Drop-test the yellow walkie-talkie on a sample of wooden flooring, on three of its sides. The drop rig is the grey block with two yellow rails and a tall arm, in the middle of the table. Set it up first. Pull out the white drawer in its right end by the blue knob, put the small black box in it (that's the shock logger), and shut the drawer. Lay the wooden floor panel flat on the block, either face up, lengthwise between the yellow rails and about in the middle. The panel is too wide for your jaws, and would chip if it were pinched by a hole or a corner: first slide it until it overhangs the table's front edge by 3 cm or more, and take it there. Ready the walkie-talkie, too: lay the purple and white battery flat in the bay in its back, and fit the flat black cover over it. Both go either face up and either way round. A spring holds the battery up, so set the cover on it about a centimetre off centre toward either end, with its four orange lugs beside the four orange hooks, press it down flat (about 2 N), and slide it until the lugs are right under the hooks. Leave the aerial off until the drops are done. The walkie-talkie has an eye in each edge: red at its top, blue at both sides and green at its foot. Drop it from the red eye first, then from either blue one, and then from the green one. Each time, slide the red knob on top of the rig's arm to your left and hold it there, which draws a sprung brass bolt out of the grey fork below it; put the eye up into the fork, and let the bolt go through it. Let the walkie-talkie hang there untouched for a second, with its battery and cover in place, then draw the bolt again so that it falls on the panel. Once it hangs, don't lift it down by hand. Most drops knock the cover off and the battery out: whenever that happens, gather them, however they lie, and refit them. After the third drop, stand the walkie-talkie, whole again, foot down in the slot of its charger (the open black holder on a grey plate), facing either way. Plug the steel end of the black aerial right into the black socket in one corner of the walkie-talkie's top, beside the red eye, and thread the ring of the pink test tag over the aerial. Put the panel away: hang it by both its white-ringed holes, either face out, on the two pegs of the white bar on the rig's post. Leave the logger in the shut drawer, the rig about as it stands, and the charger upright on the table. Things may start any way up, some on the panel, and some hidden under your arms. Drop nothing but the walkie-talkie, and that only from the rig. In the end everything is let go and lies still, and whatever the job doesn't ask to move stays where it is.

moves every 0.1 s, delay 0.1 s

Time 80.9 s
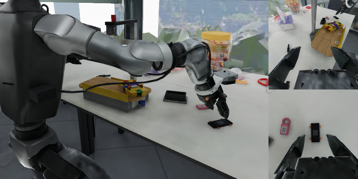C523 R565580394551585516536496407058e504531373 L448559463586551499500498400083e372508455

R504512501500500500482
R505516499500500500490
R503516499
R502512498
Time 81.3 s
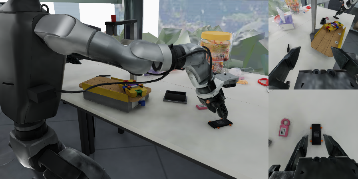C523 R566583395551584518536498407041e505531376 L448559463586551499500498400083e372508455

R502511499
R501510499
R501511498
R501511498e500497519
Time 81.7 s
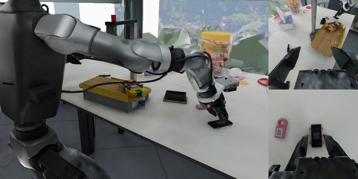C523 R568586395551584518536498407041e505531381 L448559463586551499500498400083e372508455

R500509498
R500507495
R499505498
R499503500
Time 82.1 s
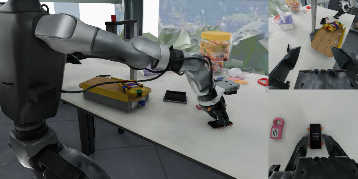C523 R568587394552584518536498407041e505530384 L448559463586551499500498400083e372508455

R499503499
R499502500498500501460
R499502500499500501460
R499501500499500501470
